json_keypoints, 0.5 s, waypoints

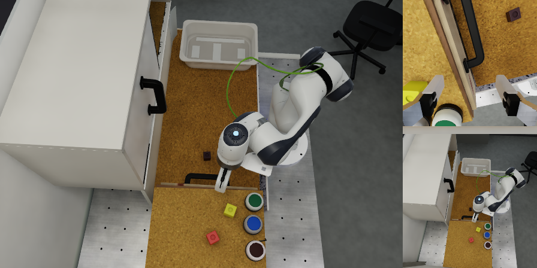R 281 385 274, 0 2 -100, -28 -96 -2, 73. Camera 363 758 1357, 1 -44 -90, -100 -5 1
{"arm": {"points": [280.3, 382.7, 394.0, 293.4, 429.1, 274.8, 267.8, 340.1, 273.3]}}

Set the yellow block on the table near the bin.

{"arm": {"points": [262.7, 505.7, 396.2, 276.8, 549.2, 276.2, 247.4, 462.5, 276.2]}}
